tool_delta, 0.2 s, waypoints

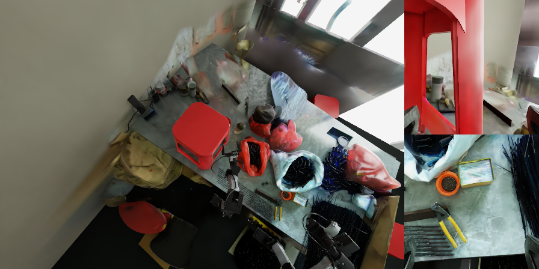R 697 1005 -273, 26 89 38, 80 2 -61, 98. L 201 1025 248, -18 -32 93, 98 -14 14, 98. Camera 1316, -1 95 30, 100 1 0

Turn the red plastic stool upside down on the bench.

L505502504501503499500
